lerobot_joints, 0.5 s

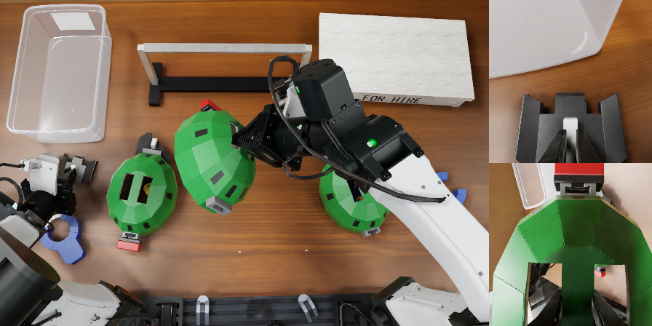R joints 32 82 76 -42 -31 61, 270 31 267, 18 75 -64, -20 -60 -77, 18. L joints 52 99 31 9 47 50, 293 405 29, 79 -20 -57, -23 -97 1, 8. Camera 30 32 894, 31 -1 -95, -2 -100 0
{"right_j1.pos": 31.9, "right_j2.pos": 81.9, "right_j3.pos": 76.4, "right_j4.pos": -42.1, "right_j5.pos": -31.1, "right_j6.pos": 61.3, "right_grip.pos": 19, "left_j1.pos": 51.6, "left_j2.pos": 99.0, "left_j3.pos": 30.9, "left_j4.pos": 9.3, "left_j5.pos": 46.7, "left_j6.pos": 50.0, "left_grip.pos": 9}

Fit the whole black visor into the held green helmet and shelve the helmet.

{"right_j1.pos": 45.9, "right_j2.pos": 110.1, "right_j3.pos": 96.1, "right_j4.pos": -49.0, "right_j5.pos": 9.2, "right_j6.pos": 84.9, "right_grip.pos": 0, "left_j1.pos": 50.9, "left_j2.pos": 90.3, "left_j3.pos": 30.7, "left_j4.pos": 5.2, "left_j5.pos": 47.2, "left_j6.pos": 51.2, "left_grip.pos": 0}
